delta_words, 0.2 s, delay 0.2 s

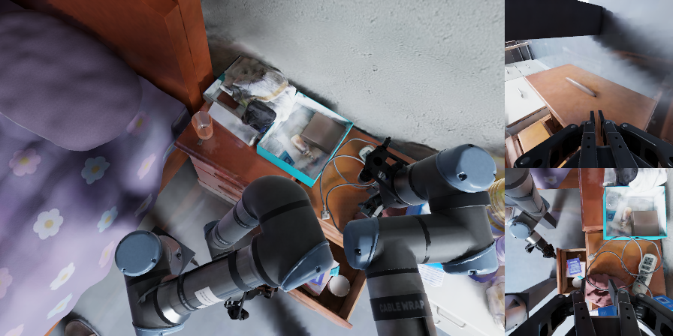R 276 769 222, -17 98 12, 57 0 82, 40. L 78 1285 35, 76 65 3, -62 70 35, 10. Camera 1072, 0 93 37, 100 0 0

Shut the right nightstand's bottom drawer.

R right 0 close 1 L right 105 down 9 away 151 tipaway 15 ccw 14 tipright 8 close 1
